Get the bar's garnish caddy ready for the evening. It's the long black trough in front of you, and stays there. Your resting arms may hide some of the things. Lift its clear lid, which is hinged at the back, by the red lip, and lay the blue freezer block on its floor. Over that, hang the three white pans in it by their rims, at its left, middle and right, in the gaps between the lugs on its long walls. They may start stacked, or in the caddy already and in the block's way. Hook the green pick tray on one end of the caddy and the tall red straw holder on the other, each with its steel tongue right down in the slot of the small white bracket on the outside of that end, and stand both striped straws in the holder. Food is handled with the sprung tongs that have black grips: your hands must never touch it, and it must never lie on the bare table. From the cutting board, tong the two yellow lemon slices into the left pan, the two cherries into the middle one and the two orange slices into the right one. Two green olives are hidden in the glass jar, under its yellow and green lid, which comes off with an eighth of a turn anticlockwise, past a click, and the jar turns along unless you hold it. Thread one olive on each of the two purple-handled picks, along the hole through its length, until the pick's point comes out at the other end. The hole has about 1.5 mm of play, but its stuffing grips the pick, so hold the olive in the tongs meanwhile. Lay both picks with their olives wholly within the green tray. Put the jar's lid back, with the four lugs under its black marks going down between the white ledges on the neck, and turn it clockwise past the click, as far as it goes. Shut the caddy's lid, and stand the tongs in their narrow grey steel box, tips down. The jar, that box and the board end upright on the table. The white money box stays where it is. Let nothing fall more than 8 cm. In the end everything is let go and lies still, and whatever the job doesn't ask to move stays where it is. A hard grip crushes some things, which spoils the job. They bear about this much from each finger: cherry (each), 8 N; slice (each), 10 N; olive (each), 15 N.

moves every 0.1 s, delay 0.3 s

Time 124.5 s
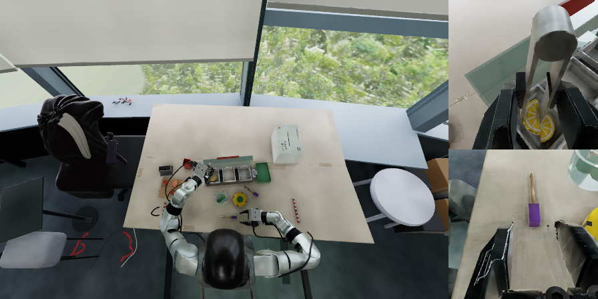C564 R516754278412547503504501600037e577711241 L481730335552546572582495444029e438722268

L501495502
L501497501
hold
hold
hold
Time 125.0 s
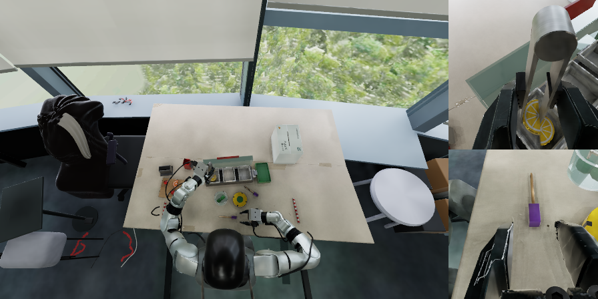C564 R516754278412547503504501600037e577711241 L482729336552545573582496443029e439722268

hold
L500504502500501499500
L500509503500501498500
L499508503
L498509501
L500509500
L499511500
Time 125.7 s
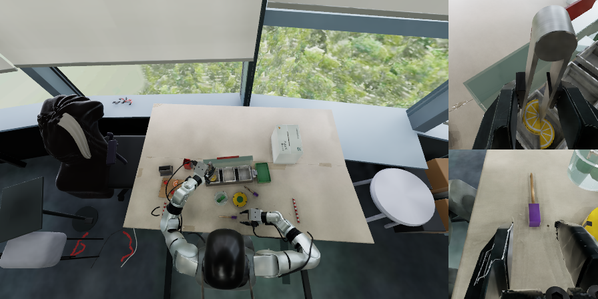C564 R516754278412547503504501600037e577711241 L482730337554543572582494443029e439722268

L500510500
L500510500
L500510499
L499507499
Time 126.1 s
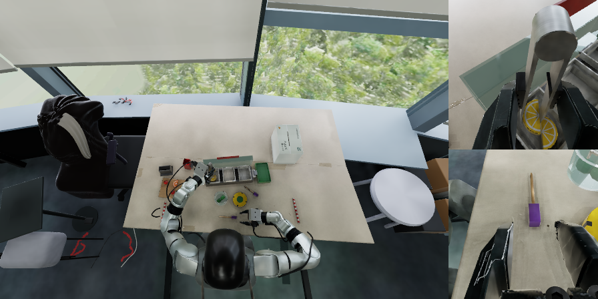C564 R516754278412547503504501600037e577711241 L482733337554543572582494443029e439723267

L499504499
L499502500
L499502500
L499503499
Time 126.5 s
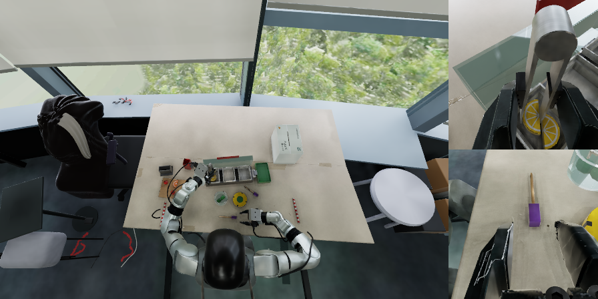C564 R516754278412547503504501600037e577711241 L482735337554543572582494443029e439724266

hold
L500501499500500500509
hold
hold
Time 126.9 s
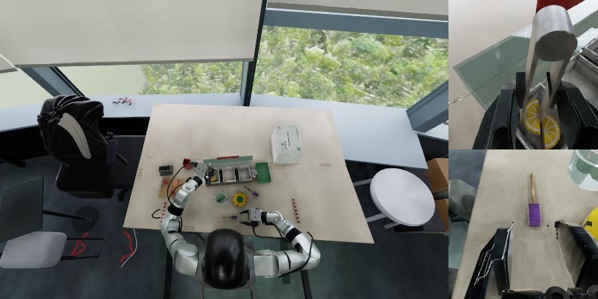C564 R516754278412547503504501600037e577711241 L482735337554543572582494443029e439724266

hold
hold
L500495500
L500489500
